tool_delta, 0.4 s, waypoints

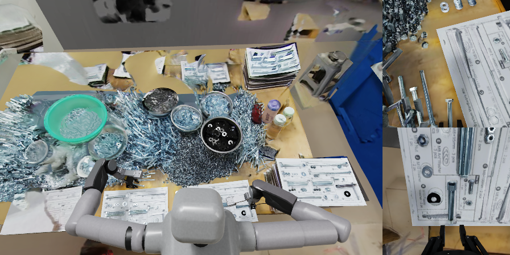R 348 1287 299, 10 99 1, -12 0 99, 24. L -317 1348 425, 42 90 -8, -19 0 -98, 23. Camera 1363, 1 85 53, 100 -1 0

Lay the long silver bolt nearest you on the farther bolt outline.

R500500500500500500501 L496501503499499500499
